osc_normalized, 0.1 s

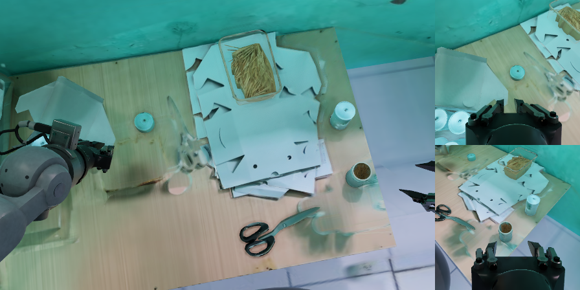R 368 -334 141, 45 46 -77, 71 -70 0, 59. L 523 247 106, 42 -21 -88, -42 -91 2, 19. Camera 170 70 1128, 30 -4 -95, -14 -99 0

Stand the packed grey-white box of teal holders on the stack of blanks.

[0.000, 0.000, 0.000, 0.000, 0.000, 0.000, -0.24, -0.039, 0.075, -0.004, 0.009, 0.012, -0.043, 0.58]
